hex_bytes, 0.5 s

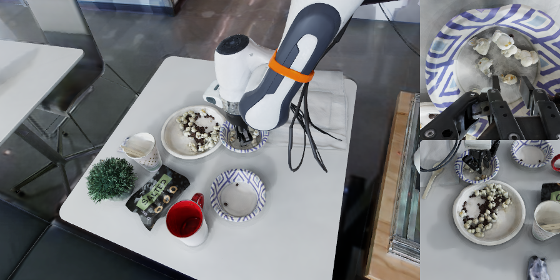R -5 665 464, 0 100 1, 27 1 -96, 31. Camera 686, -13 81 57, 99 16 0

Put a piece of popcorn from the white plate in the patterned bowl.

84C8314377F380880432F
